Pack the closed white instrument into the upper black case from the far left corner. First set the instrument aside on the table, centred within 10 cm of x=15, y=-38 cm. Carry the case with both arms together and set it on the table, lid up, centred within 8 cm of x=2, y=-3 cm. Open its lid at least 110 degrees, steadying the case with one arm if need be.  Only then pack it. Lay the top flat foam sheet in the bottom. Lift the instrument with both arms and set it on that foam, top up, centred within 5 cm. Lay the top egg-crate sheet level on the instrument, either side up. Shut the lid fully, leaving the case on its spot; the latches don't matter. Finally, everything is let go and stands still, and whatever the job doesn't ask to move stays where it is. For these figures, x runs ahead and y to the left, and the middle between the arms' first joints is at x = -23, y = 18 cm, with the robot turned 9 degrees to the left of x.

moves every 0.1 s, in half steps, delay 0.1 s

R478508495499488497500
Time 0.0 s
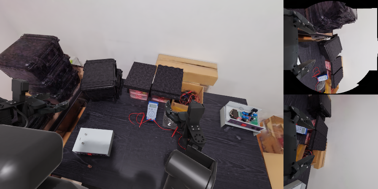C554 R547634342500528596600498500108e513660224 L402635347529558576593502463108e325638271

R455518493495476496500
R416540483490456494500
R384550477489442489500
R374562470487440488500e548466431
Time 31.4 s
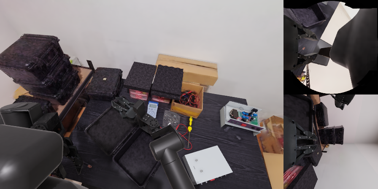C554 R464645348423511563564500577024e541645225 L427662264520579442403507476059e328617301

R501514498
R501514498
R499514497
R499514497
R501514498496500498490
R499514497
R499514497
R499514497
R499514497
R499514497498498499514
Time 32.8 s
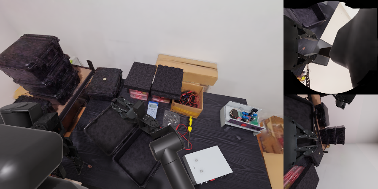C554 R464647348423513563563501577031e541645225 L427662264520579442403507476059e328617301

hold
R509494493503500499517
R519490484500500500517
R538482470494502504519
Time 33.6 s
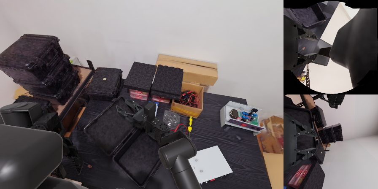C554 R475644341428516567569530567053e544640217 L427662264520579442403507476059e328617301

R535504514440526540500e478530523
R534504533439526538500e480532554
R537502547440528536500
R534510564440530532500
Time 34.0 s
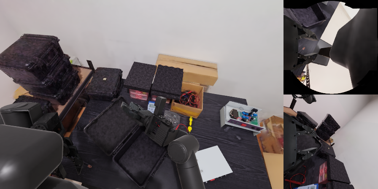C554 R482647346436528571563572528053e541643224 L427662264520579442403507476059e328617301

R530520575436530530500
R525530592438536524500
R522538604440542519500
R512548609446550515500
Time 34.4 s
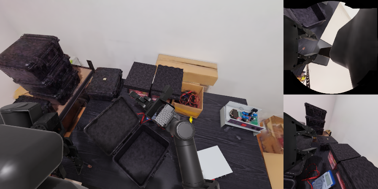C554 R489653361447548570551584481053e540644239 L427662264520579442403507476059e328617301

R510554612452558511500
R503554603464560509500
R498552594472560504500
R492538566482542501500
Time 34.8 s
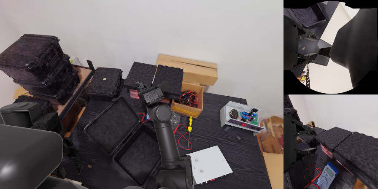C554 R494666382474568569527573438053e526649258 L427662264520579442403507476059e328617301

R485520541490526503500
R498508521497512501500
R493500508
R497496503
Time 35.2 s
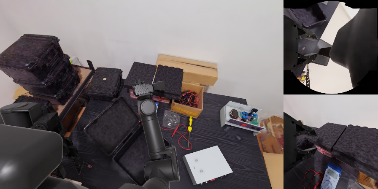C554 R493671389485572568515569429053e516650266 L427662264520579442403507476059e328617301

R497496501
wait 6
R498504510494500498500
R496506520488500497500
R499516530480500496500
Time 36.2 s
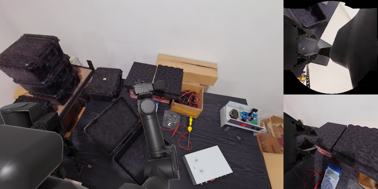C554 R493672391486575565516566427053e516647270 L427662264520579442403507476059e328617301

R503524534474500494500e506444569
R506526528481500494500e513448553
R513522521490502494500
R509524510
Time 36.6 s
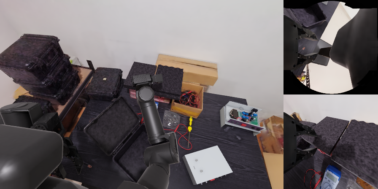C554 R494677396488583554518555419053e516640279 L427662264520579442403507476059e328617301

R502520505
R500514500e513494499
R501510498e513494499
R503508497
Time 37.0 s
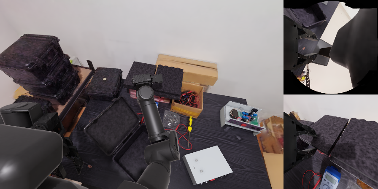C554 R493678397488583554517555419054e516639280 L427662264520579442403507476059e328617301

R503508497
R503508497
R502508494504496500495
R501506492510494502495
R499506487517492505490
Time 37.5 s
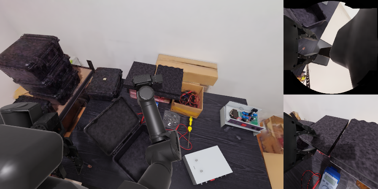C554 R493678397487581557519559421052e519640277 L427662264520579442403507476059e328617301

R496506483523490507492
R495508481529488509489
R494508483532486511491
R497508481538484513491
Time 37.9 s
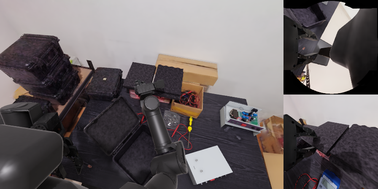C554 R492677396478568570521573435042e523644268 L427662264520579442403507476059e328617301

R497510481540484514493
R501510481539484516494
R499510482538484518500
R505512487530488517500
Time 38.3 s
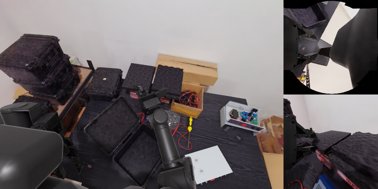C554 R490677393460537584516593466033e529648256 L427662264520579442403507476059e328617301

R504514491524490514500
R504508495513494505500
R506510496
R503504499
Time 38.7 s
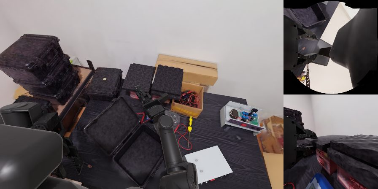C554 R490678392454526585512597477033e530648254 L427662264520579442403507476059e328617301

hold
hold
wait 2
R499494497511502520474
R496484494522502537474
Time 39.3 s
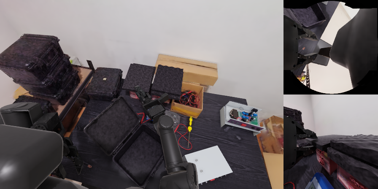C554 R490676392453520586508598481027e530649253 L427662264520579442403507476059e328617301

R495492491521502524481
R498496495517502505492
R496480494513500499493
R495468491507500499494
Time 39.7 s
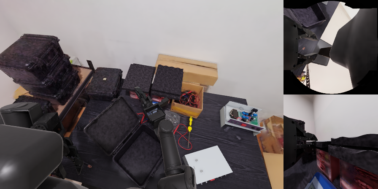C554 R490675391453505588499600493014e529650251 L427662264520579442403507476059e328617301

R494442483510500497494
R495426474513502499490
R505428457513504499490
R515440441512506498490
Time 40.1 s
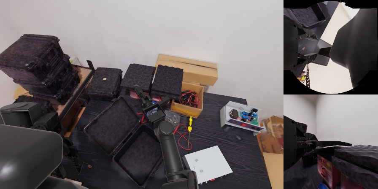C554 R489663386454500589501600500014e530651243 L427662264520579442403507476059e328617301

R533456420506512500490e506510401
R543466405502516501490e498508383
R552474394502520501490
R556476389502520501490
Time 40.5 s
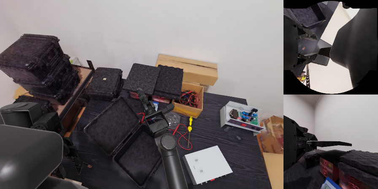C554 R496656371461498592502600503012e532651227 L427662264520579442403507476059e328617301

R555480386499520502504
R555478386499520502500
R544482386501518503500
R533486386500518504500
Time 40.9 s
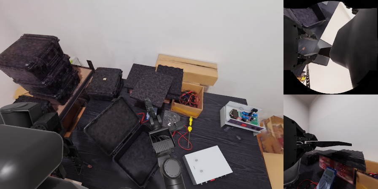C554 R508651347476497597502600503012e529644199 L427662264520579442403507476059e328617301

R509498383499516508500e431458379
R488504381499516513500e412454382
R474510379500514517500
R469512381500514517500
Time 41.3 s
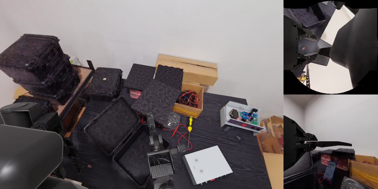C554 R507651324486495599495600504012e516634176 L427662264520579442403507476059e328617301

R467516381500514517500
R463514379500514517500
R460520382499512519500
R456522385500510522500
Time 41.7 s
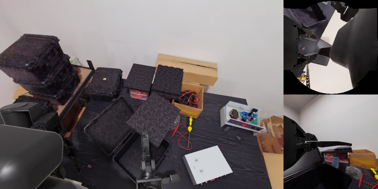C554 R500654301496493600484599506012e502617161 L427662264520579442403507476059e328617301

R450530389502506522500e482414471
R447536392503504525500e500432483
R447536403504502523500
R450532411502502520500
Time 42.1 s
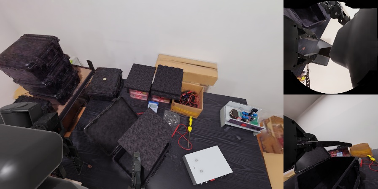C554 R489659280500489599469595511012e498604156 L427662264520579442403507476059e328617301

R467522439502504516500
R479516461500504511500e519494501
R493504484e524500504
R498500495
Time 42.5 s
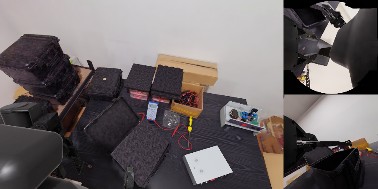C554 R484663271502489599462592511012e498601155 L427662264520579442403507476059e328617301

R504496502
R504496502
R504496502
R504496502
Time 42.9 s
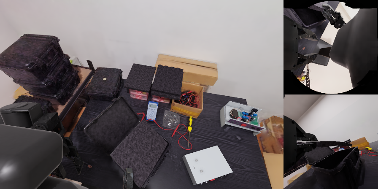C554 R484663271502489599462592511012e499601156 L427662264520579442403507476059e328617301

R504496502
R502496501
hold
hold
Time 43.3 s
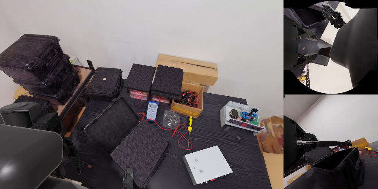C554 R484663271502488599462592512012e499601156 L427662264520579442403507476059e328617301

hold
hold
R499508502497500503500
R500516506496500505500
R497534514489502511500
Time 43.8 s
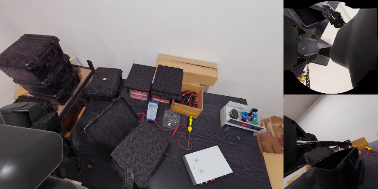C554 R485663271503489599461591511012e499601156 L427662264520579442403507476059e328617301

R492548519482504517500
R494552519474500511500e512512503
R498554521470496505500e523504503
R506548522459486494500
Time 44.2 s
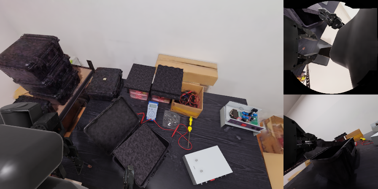C554 R484675275504509600454589494012e501602156 L427662264520579442403507476059e328617301

R511548522450480484500
R515536515447480498490
R511530511448486517490
R506526511449488529504
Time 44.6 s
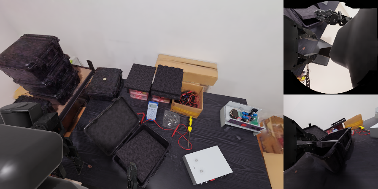C554 R486686277491546588456577455012e508600157 L427662264520579442403507476059e328617301

R508528512451492534500
R510526517459496531500e520550515
R510528517465498529500e508566518
R511520515476500521500
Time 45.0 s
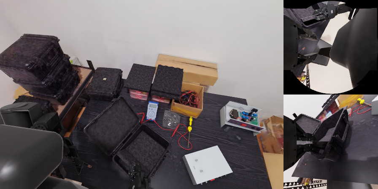C554 R486693278473568568442545432012e514605160 L427662264520579442403507476059e328617301

R512512513487500512500
R508508507494500504500
R505504504498500499490
R503504499
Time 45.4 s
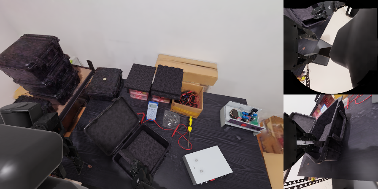C554 R488694280470570564440538430013e516611162 L427662264520579442403507476059e328617301

hold
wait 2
R502502501500498500509
R503500503
R504498506500500500514
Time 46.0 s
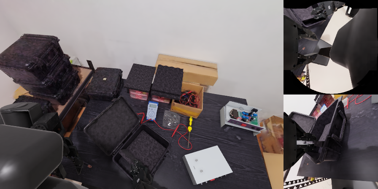C554 R488694280469571564440538429014e516611162 L427662264520579442403507476059e328617301

R507496509500500500511
R505486504500500500515
R503474497502500501509e481486488
R500462483502500501505e468464478
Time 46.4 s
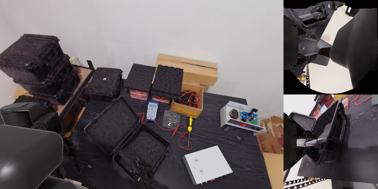C554 R489692280469571564440538429030e515610162 L427662264520579442403507476059e328617301

R500456474
R517446468
R534440464500498500500
R580456485511476489500
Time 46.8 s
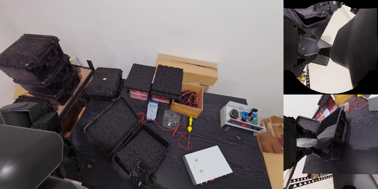C554 R490683276468570564440538429032e512602158 L427662264520579442403507476059e328617301

R614474506523456481500e550508516
R645486516534450471500e577540534
R650484524541450469500
R654488520542456465507
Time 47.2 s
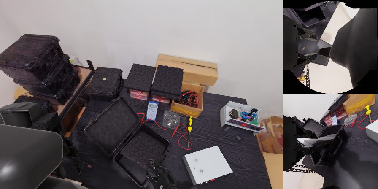C554 R512676276454561565474560425032e522602163 L427662264520579442403507476059e328617301

R657490517546462462507
R653488513547472459510
R650486514549480455507
R650490518545496449510
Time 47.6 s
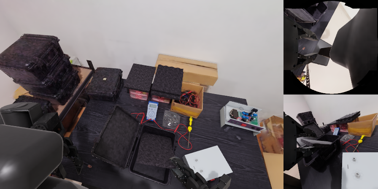C554 R541675277453553571513583446041e532615173 L427662264520579442403507476059e328617301

R651490523541510448507
R643498535527524444506e457572515
R638506548515534441500e454550507
R608520548494530446500
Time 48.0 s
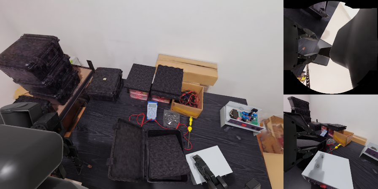C554 R568677282481552583538582457048e527630178 L427662264520579442403507476059e328617301

R588528553483530456500
R556520549486520471500
R529512535492512484500
R512506518496506494500
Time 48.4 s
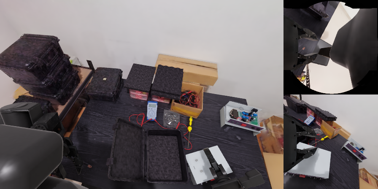C554 R586683290514562577549563440049e524637182 L427662264520579442403507476059e328617301

R498500510
R497498503
hold
hold
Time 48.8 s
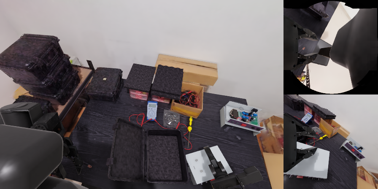C554 R586683291515562577549563440049e524637183 L427662264520579442403507476059e328617301

hold
R497486501 L495496502
R497472501 L490492504
R485474494489484489500 L482484508
R473482487480466479500 L475478509
R456494480473454472500 L473476513
